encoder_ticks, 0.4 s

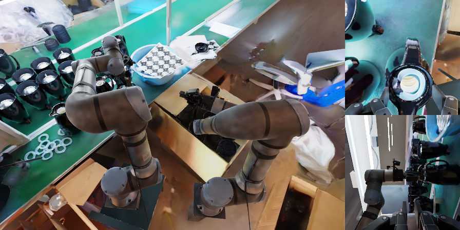R joints -78 -106 -135 55 147 84, 436 -40 321, 36 93 -5, -1 -5 -100, 16. L joints -66 -102 -96 -72 90 50, 564 328 199, 0 0 -100, -45 -89 0, 73. Camera -191 -29 1045, 56 3 -83, 9 -100 2
1159,838,515,2678,3723,3008,16,1294,889,953,1225,3075,2622,73

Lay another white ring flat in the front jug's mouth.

1159,838,515,2678,3723,3008,16,1412,993,937,1138,3075,2675,73
